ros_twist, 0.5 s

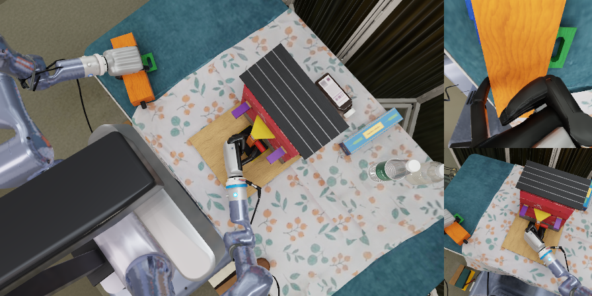R 436 9 60, 82 -2 -56, 2 100 -1, 37, tips -36 65 130, -37 123 136, -33 84 80, -50 84 71, -68 90 65. L 278 438 42, -10 -32 -94, 95 -31 0, 75, tips 47 45 130, 50 137 139, 39 83 80, 54 85 69, 70 91 59. Camera 247 -77 1108, 10 12 -99, 78 -62 0

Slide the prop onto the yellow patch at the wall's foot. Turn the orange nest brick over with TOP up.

right_twist: {linear: {x: -0.068, y: -0.009, z: 0.009}, angular: {x: 0.33, y: 0.33, z: -0.09}}
right_gripper: {position: 0.099}
right_thumb: {thumb_x: 0.003, thumb_y: -0.050, thumb_z: -0.001}
right_index: {index_x: 0.001, index_y: 0.048, index_z: 0.004}
right_middle: {middle_x: 0.000, middle_y: 0.000, middle_z: 0.000}
right_ring: {ring_x: 0.000, ring_y: 0.000, ring_z: 0.000}
right_little: {little_x: 0.000, little_y: 0.000, little_z: 0.000}
left_twist: {linear: {x: 0.000, y: 0.000, z: 0.000}, angular: {x: 0.00, y: 0.00, z: 0.00}}
left_gripper: {position: 0.030}
left_thumb: {thumb_x: 0.000, thumb_y: 0.000, thumb_z: 0.000}
left_index: {index_x: 0.000, index_y: 0.000, index_z: 0.000}
left_middle: {middle_x: 0.000, middle_y: 0.000, middle_z: 0.000}
left_ring: {ring_x: 0.000, ring_y: 0.000, ring_z: 0.000}
left_little: {little_x: 0.000, little_y: 0.000, little_z: 0.000}
